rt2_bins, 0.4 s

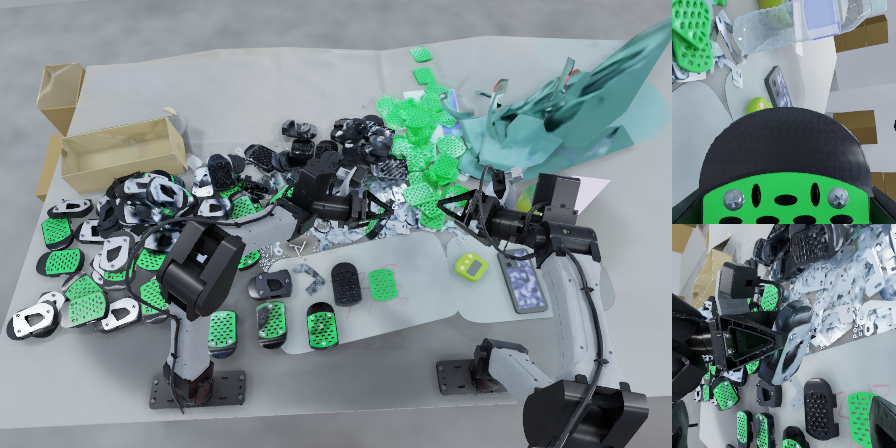R 275 -232 248, 54 70 -47, 3 -57 -82, 89. L 336 -107 143, -4 -96 -29, -26 -27 93, 65. Camera -103 11 924, 47 -1 -88, -4 -100 -1

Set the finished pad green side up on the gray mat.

0 125 90 147 90 126 128 23 124 111 123 155 103 116 121
